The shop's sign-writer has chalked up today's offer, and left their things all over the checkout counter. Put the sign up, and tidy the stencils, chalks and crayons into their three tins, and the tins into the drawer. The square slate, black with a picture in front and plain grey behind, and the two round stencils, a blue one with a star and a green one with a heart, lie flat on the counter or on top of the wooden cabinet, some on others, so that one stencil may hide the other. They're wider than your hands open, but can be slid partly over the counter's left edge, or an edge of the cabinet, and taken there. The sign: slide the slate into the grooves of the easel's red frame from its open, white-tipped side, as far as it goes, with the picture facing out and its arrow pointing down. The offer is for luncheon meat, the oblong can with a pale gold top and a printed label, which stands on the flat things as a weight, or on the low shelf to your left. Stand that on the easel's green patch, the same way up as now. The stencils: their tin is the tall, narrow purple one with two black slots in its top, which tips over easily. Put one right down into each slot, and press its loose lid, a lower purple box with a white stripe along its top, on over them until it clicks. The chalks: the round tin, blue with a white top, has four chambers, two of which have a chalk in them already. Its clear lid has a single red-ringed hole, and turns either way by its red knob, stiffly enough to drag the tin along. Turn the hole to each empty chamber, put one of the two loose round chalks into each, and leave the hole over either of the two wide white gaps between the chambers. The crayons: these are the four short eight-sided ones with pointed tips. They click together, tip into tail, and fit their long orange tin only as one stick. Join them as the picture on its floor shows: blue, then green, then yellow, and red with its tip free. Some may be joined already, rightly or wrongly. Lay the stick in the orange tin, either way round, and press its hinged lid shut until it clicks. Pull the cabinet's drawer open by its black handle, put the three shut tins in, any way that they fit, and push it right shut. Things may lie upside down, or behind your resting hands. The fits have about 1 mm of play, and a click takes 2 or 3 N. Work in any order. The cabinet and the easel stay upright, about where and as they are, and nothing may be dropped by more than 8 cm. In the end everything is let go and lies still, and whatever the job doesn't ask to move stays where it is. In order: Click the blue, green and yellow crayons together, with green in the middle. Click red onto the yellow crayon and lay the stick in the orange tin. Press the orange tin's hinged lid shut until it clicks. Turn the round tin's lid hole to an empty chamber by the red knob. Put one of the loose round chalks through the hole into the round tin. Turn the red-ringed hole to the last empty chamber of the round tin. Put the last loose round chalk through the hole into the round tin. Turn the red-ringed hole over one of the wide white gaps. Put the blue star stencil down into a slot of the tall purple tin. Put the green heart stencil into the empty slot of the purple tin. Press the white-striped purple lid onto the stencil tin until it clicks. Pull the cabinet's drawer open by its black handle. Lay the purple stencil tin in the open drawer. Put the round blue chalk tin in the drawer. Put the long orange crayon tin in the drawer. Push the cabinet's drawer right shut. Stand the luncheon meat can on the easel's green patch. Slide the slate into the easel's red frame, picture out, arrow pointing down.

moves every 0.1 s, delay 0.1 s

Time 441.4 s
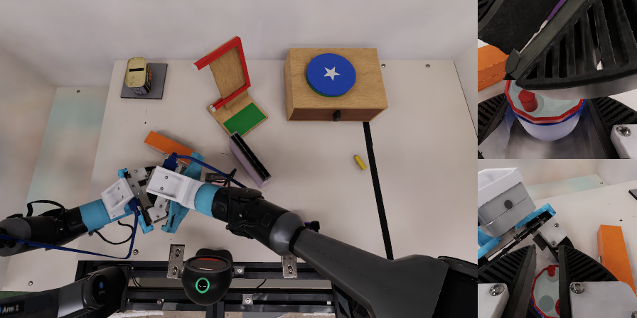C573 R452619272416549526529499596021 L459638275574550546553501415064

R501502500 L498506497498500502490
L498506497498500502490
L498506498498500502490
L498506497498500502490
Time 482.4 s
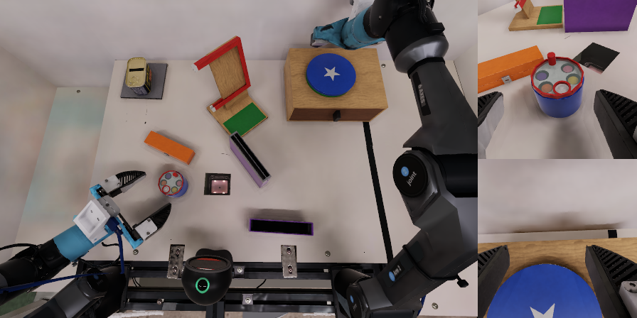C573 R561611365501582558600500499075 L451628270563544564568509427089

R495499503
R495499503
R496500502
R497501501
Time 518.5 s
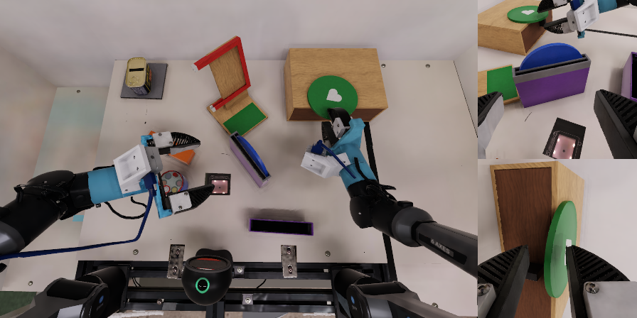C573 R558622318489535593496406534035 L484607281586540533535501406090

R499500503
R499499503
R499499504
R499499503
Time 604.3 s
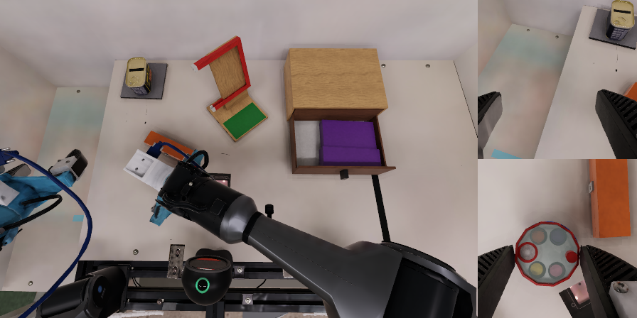C573 R464625274464591519547500588064 L403604281475565572595501531093

R569456533502512502490
R578468534501513501490
R581477533500513500490
R581481532500512500490
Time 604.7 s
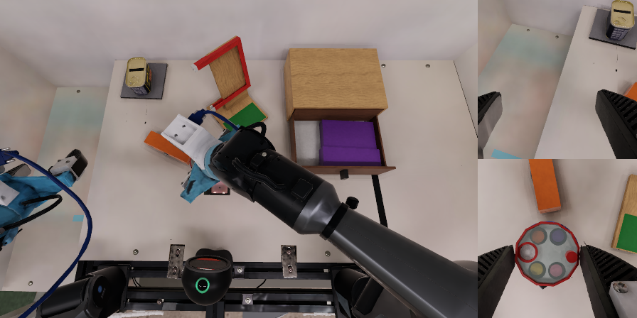C573 R484614284465590525558500581064 L403604281475565572595501531093

R580483532501512500490
R579485532501512501490
R579487532501512501490
R580488532501512501490
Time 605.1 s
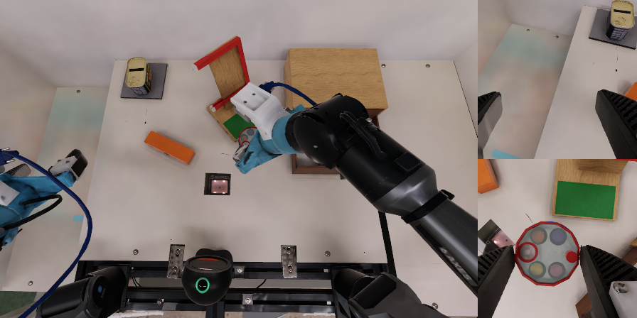C573 R515610298470591530572501570064 L403604281475565572595501531093

R576489530501511500490
R573490528501511500490
R561491524502509501490
R551490523502508501490
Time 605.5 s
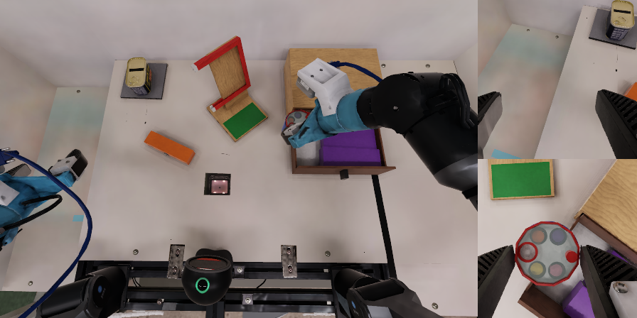C573 R540609307475591533581501559064 L403604281475565572595501531093

R529492515502504501490
R513493509
R502494504
R498493503
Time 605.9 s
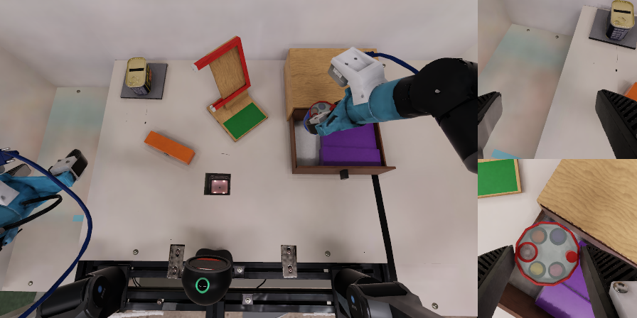C573 R548609311476591535583500556064 L403604281475565572595501531093

R498493503
R498493503
R498495502
R499497501
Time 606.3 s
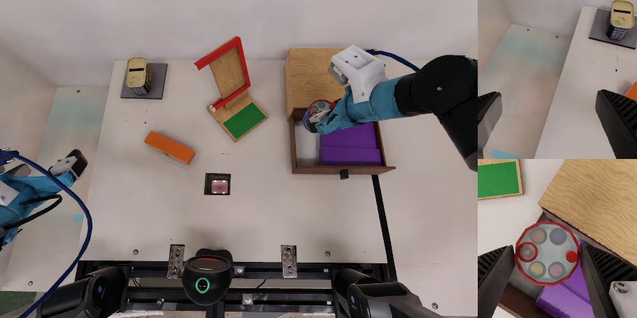C573 R547607311475590536583501556064 L403604281475565572595501531093

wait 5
R500507500
R500515500
R500521500
R501526500
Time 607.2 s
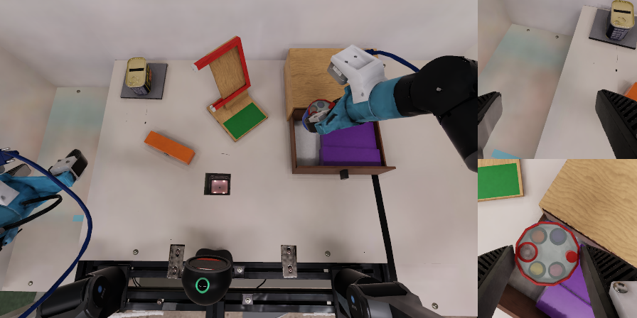C573 R547609311475590536583501556064 L403604281475565572595501531093

R501527500
R501527501501501501490
R501526501
R501526501
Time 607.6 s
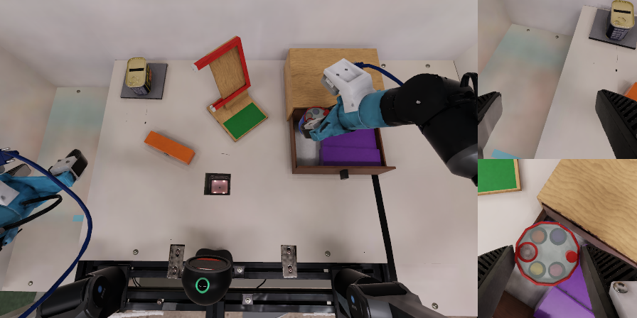C573 R546616311474590536582501557064 L403604281475565572595501531093

R502526501
R503527501
R503527500
R503527500
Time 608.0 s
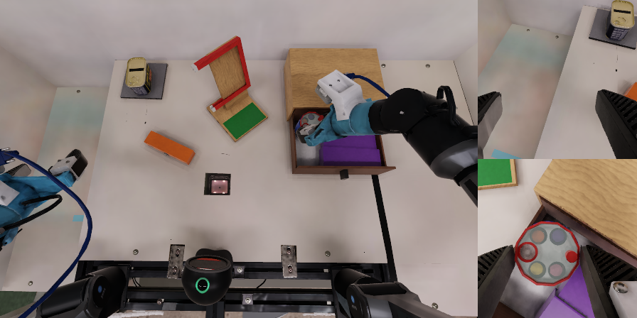C573 R546624311474589536582501557064 L403604281475565572595501531093

R503519500
R503511500
R503505499
R503504499
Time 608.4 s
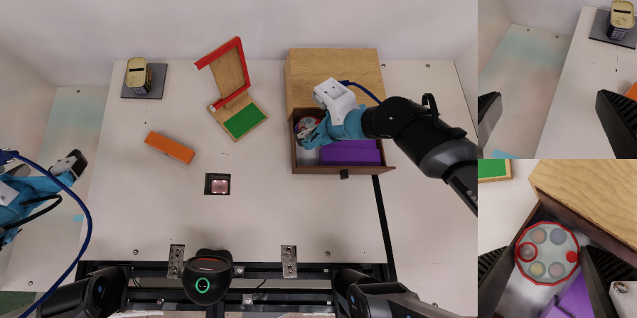C573 R546628311474589536582501557064 L403604281475565572595501531093

R503504499
R503504498
R502504498
R502504498
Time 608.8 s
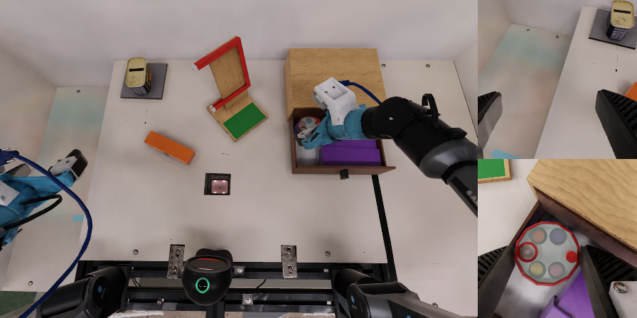C573 R546628311474589537582501557064 L403604281475565572595501531093

R502503498
R502503498
R502503498
R501503498
R501503498
R501503498
R501503498
R501502498499500499514
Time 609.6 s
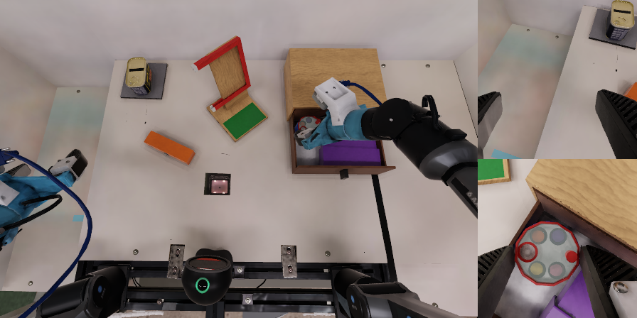C573 R546628312474589537583501556064 L403604281475565572595501531093

R501502499499500499511
R500502499499500500507
hold
R498498501
